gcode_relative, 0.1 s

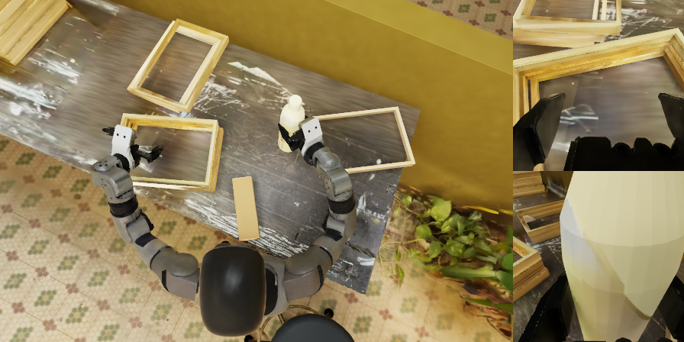R 410 -129 186, 84 50 -23, 51 -86 0, 58. L 365 278 146, 72 -31 -62, -37 -93 3, 81. Camera 30 -41 917, 31 1 -95, 0 -100 -1

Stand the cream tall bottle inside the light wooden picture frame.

T1 G91 G1 X0.0 Y0.0 Z0.0 A0.1 B0.0 C-0.1 S17.9
